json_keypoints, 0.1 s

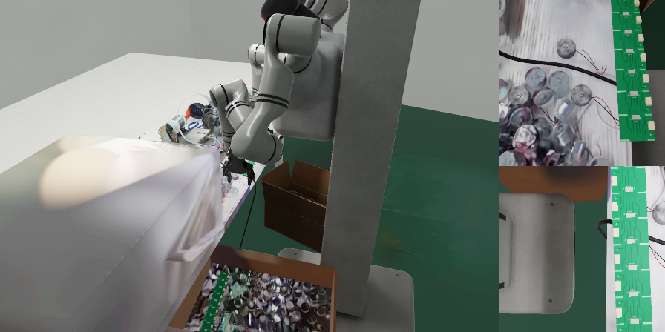R 165 -107 62, 0 0 -100, 100 4 0, 30. L 159 121 60, 1 -31 -95, -100 -5 0, 59. Camera -219 1145 721, 28 -83 -49, -95 -32 0
{"right": {"points": [164.7, -107.2, 182.4, 139.9, -107.7, 62.4, 190.1, -105.7, 62.5]}, "left": {"points": [157.5, 157.9, 174.1, 119.8, 118.5, 60.1, 198.5, 122.8, 59.9]}}

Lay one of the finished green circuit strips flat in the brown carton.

{"right": {"points": [165.5, -82.1, 182.5, 155.8, -82.0, 62.5, 175.8, -81.1, 62.5]}, "left": {"points": [157.3, 157.9, 174.0, 120.3, 118.5, 60.1, 197.8, 122.8, 59.9]}}
